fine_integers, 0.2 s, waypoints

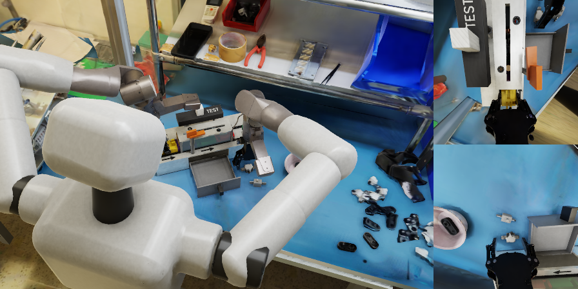R 473 -150 25, 1 -1 -100, -49 87 -1, 70. L 419 110 88, 11 -17 -98, -82 -57 0, 40. Camera -310 -292 1108, 60 19 -78, 31 -95 0
47333,-14998,2531,-7928,30283,-196,6977,41892,10952,8809,26859,-14107,2729,3964

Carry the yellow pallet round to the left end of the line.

47155,-14871,1359,-7967,30375,-87,4338,42071,10766,8496,26796,-14206,2897,5234
